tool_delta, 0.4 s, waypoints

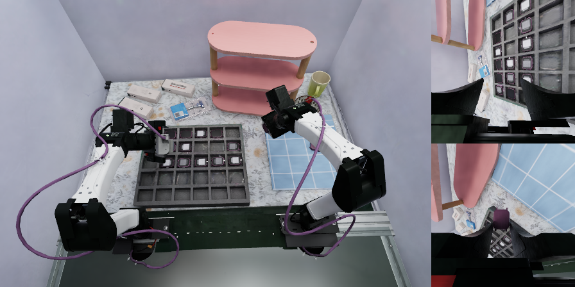R 181 777 536, 8 84 53, 46 44 -77, 39. L -205 764 474, 72 59 37, -3 56 -83, 90. Camera 938, -3 86 51, 100 3 0

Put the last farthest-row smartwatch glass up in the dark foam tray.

R471475458524475502489 L565487516519525514501
